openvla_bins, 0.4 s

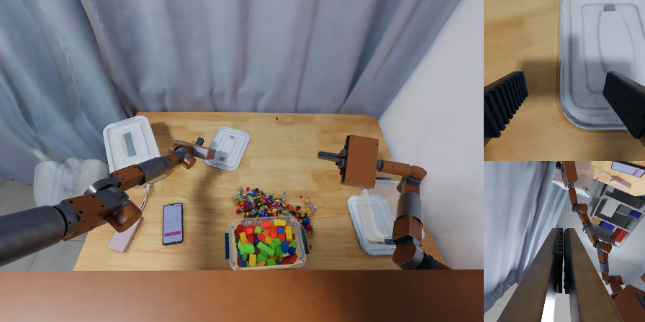R 262 -18 749, -98 -18 13, -21 96 -21, 1. L -177 -51 1080, 20 -4 98, 95 26 -18, 70. Base. Camera 920, 0 -57 -82

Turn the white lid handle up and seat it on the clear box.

129 127 134 103 125 131 26 130 122 138 113 123 130 127 128 128 128
